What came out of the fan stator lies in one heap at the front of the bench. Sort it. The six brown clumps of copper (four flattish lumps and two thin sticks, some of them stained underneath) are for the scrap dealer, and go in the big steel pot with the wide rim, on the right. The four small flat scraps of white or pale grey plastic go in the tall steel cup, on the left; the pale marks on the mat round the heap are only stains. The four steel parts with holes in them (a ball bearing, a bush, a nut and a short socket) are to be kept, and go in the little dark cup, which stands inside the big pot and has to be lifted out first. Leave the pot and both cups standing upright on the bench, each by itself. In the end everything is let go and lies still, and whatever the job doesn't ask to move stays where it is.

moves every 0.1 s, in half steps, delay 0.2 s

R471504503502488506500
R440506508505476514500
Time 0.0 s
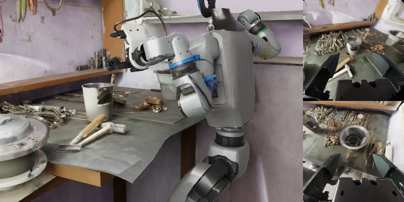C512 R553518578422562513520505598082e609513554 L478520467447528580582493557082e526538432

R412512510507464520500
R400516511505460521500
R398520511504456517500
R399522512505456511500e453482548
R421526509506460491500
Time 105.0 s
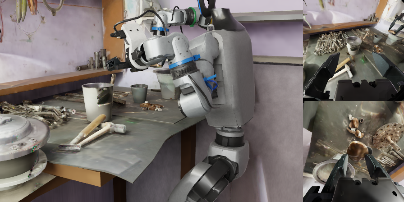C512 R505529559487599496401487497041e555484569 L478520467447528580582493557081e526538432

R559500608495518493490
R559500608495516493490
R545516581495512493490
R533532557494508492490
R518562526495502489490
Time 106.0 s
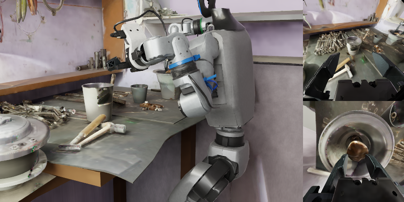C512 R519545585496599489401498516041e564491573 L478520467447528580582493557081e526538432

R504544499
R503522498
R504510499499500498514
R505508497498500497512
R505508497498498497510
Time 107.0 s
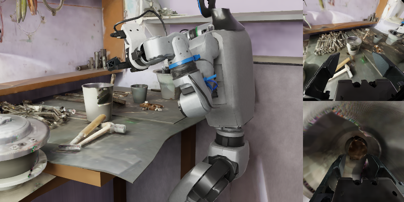C512 R520554586499599488401501515051e562495574 L478520467447528580582493557081e526538432

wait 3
R500472500503502505500
R498444501506502508500
R494406499508502514500
R492386499510500518500
R489396491509502516500
R486416480506504513500
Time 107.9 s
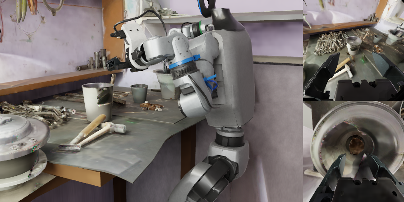C512 R520540586492599492401494516051e565490573 L478520467447528580582493557081e526538432

R472450449502512506500
R462472424500520503500
R450494398499528498500
R445504390499532498500
R446524389499532496495
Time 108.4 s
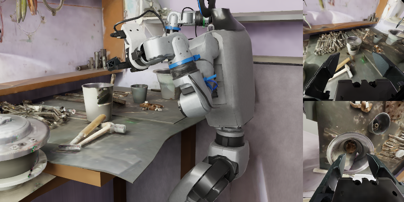C512 R514529576488599495403489523051e565485571 L478520467447528580582493557081e526538432

R449538396501532494495
R452556404503530493491
R454564413504530495493
R455570419503528493489
R452570421503530493492
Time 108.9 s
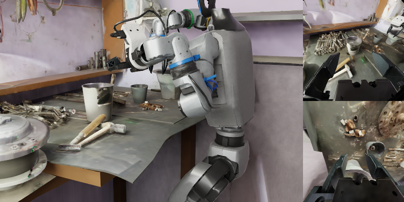C512 R502541548495600497409497542041e543487563 L478520467447528580582493557081e526538432

R452568431504528495491
R455566439502528496494
R465558468504524499500
R476552487504520502500
R485526506505512504500
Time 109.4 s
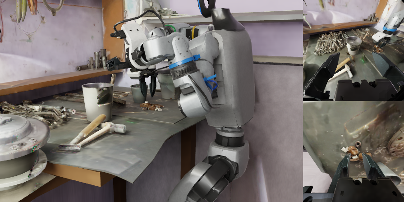C512 R494558530503600497417504556029e526499551 L478520467447528580582493557081e526538432

R487506506503506505500
R489496508503500505500
R491496504503500505500
R492496503503498505500
R493496505
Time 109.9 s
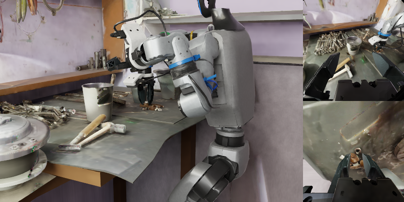C512 R493562531503600498421504561029e524503548 L478520467447528580582493557081e526538432

R494496502
R497496502
R498496501
hold
hold
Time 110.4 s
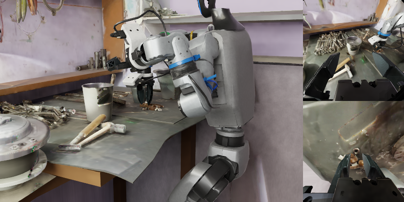C512 R493562531502600499420502560029e524503548 L478520467447528580582493557081e526538432

hold
hold
R501508502
R502516503
R502514503
R503518500
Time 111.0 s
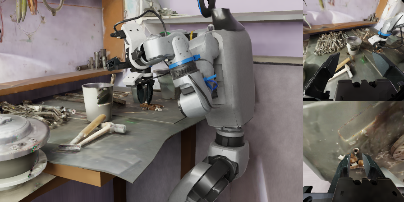C512 R492562532501600500421501561029e524504548 L478520467447528580582493557081e526538432

R504522499
R503526500
R502522496
R502516496
R503510500
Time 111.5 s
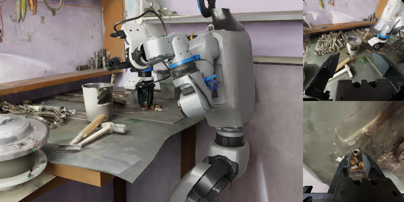C512 R493566532501600499420501560029e525506548 L478520467447528580582493557081e526538432

R503508498
R503506498
R504506499
R504506499
R503506500
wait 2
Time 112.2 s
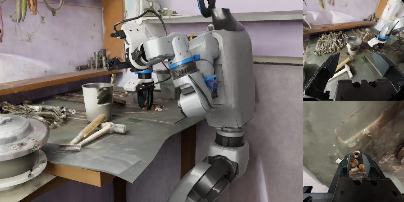C512 R493567532501600500420501560029e525507548 L478520467447528580582493557081e526538432

R502502499500500500494
R502502499500500500494
R503502498499500498488
R503502498499500498488
R503502498499500498489
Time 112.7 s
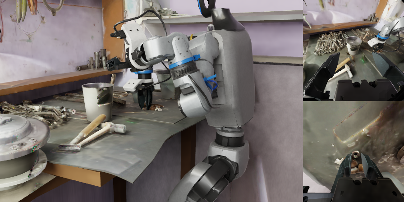C512 R492567532500600500420500560019e525507548 L478520467447528580582493557081e526538432

R503500498499500498490
R503500498499500498494
R503500498499500498494
R502478499499500498494
R502454499499500498504
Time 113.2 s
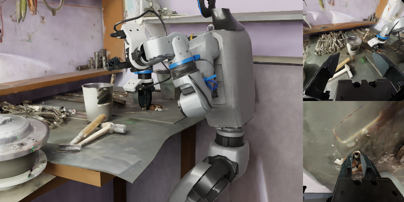C512 R492567532500600500420500560018e525506549 L478520467447528580582493557081e526538432

R498428514
R497414527501496502500
R498416543501494502500
R500426549501490502500
R501442546501490502500
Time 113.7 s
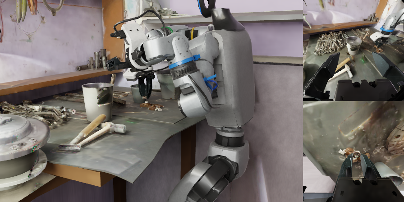C512 R493555535502600499420502560018e526498550 L478520467447528580582493557081e526538432

R498454538502490503500
R497472524502494503500
R495484513
R493490507
R490490507
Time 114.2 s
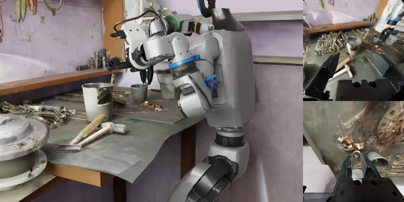C512 R494545542503600498417504555018e530489554 L478520467447528580582493557081e526538432

R490490507
R490490507503500505500
R492492506
R495496506
hold
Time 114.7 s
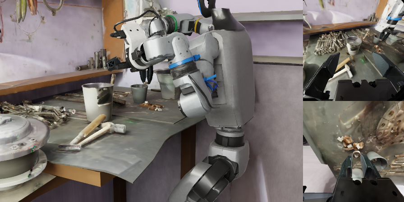C512 R493544542502600499416502555018e530489554 L478520467447528580582493557081e526538432

hold
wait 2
R492498530
R485496559
R475494596
R471496618
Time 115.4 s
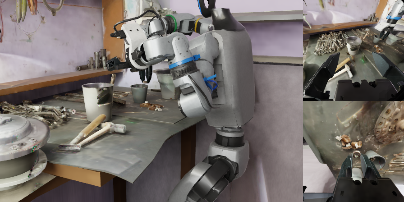C512 R492543547501600499417501555018e531489555 L478520467447528580582493557081e526538432

R475508608
R480520587
R491544546
R496560525
R499564508
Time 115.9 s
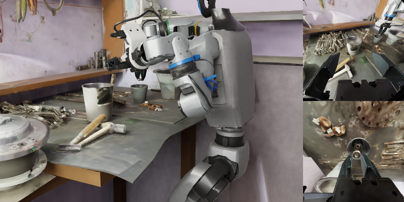C512 R487547567501600499417502555018e530495556 L478520467447528580582493557081e526538432

R498564501
R498540501
R500518500
R499504498500500500514
R500504497500500500506
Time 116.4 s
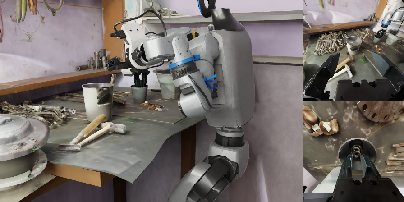C512 R487557568501600499417501555018e529501556 L478520467447528580582493557081e526538432

R500504497
R502504496
R502504496
R502504496
hold
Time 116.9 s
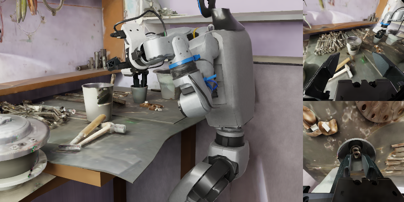C512 R487557568501600500416501555024e529501556 L478520467447528580582493557081e526538432

hold
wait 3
R500470500
R498440501
R502424489
R507428478499496498500
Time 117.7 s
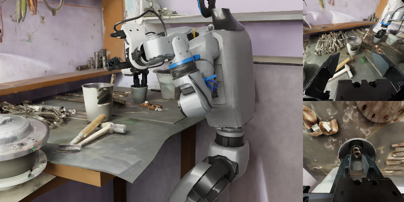C512 R487553568500600500417500555024e530499557 L478520467447528580582493557081e526538432

R526458443499492498500
R537482413499486498500
R550514387499484498510
R550532377497482500510
R547548386498484501517
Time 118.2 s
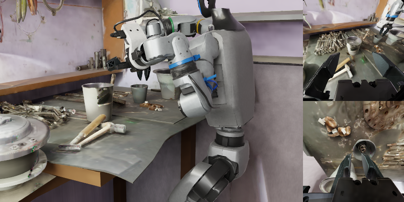C512 R492545556501600500413501550028e533491558 L478520467447528580582493557081e526538432

R542556400498484501512
R527558430498488501509
R511552460500492503500
R499530481499496506500
R496510488498496504500
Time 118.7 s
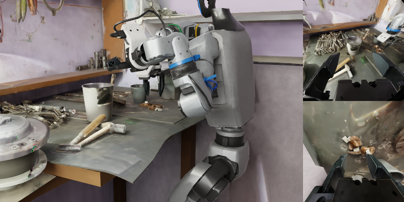C512 R501558538503600500409503542047e531496558 L478520467447528580582493557081e526538432

R494498492
R494496492
R494496492
R495496493
R495496493
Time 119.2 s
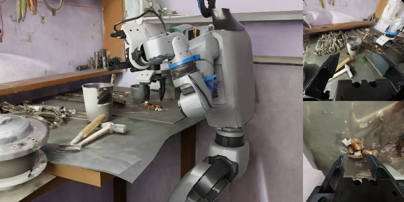C512 R501560538502600500409502542047e531498558 L478520467447528580582493557081e526538432

R495498493
R498498497
hold
hold
hold
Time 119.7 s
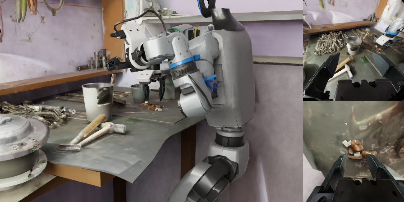C512 R500559537501600500409501541047e531499558 L478520467447528580582493557081e526538432

R500508500500498500500
R500516497
R502522496500494500500
R502518499
R501518502
R503522500
R502526503
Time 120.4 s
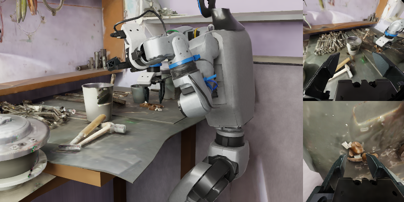C512 R500562536501600499408501538047e530500558 L478520467447528580582493557081e526538432

R502526503
R502522503
R502514503
R502508503
R501506502
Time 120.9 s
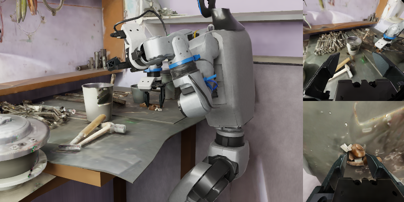C512 R501566536501600499407501538047e530503557 L478520467447528580582493557081e526538432

R501506502
R501506502
R504506502
R503504500
hold
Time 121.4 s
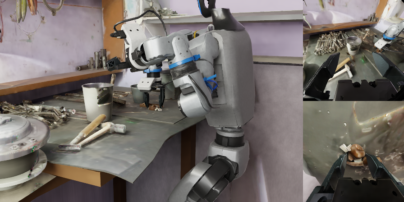C512 R501567536501600499408501538047e530503557 L478520467447528580582493557081e526538432

R501500502500500500460
R501500502500500500460
R501500502500500500467
R501500502500500500470
R501500502500500500470
